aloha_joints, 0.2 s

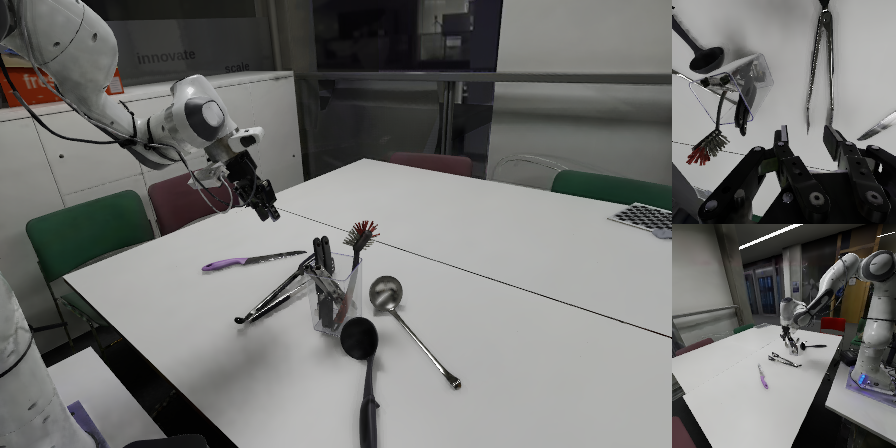R joints 0 0 14 -131 -29 140 36, 559 87 253, 28 -27 -92, 4 96 -26, 44. Camera 28 -656 639, 65 64 -42, 68 -73 -6
[-0.007, 0.001, 0.252, -2.292, -0.514, 2.451, 0.633, 0.51]

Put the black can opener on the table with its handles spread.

[-0.042, -0.009, 0.215, -2.295, -0.476, 2.488, 0.516, 0.50]
